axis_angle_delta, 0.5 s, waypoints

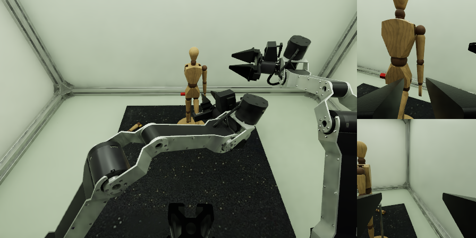R 562 -166 275, 27 96 0, 96 -27 0, 87. L 423 -65 229, 94 34 -8, 34 -94 8, 32. Camera -44 9 591, 70 4 -71, 3 -100 -3

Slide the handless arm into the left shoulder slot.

right position: 0.0 0.0 0.0; rotation: 0.36 0.93 -0.05 0.1; gripper: 8.7
left position: -2.7 5.2 -1.3; rotation: 0.73 0.65 -0.23 14.2; gripper: 3.2
